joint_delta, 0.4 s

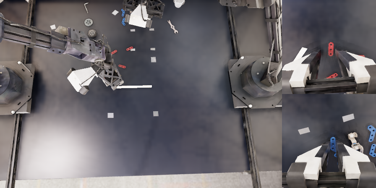R joints -35 37 -10 1 60 -110, 283 -41 21, 1 5 -100, 24 97 5, 8. L joints 6 20 24 1 47 148, 42 92 12, 1 0 -100, 79 61 1, 26. Camera -232 -22 785, 25 -1 -97, -3 -100 0

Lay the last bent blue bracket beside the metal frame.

R501506503496496503515 L498502502504499499486
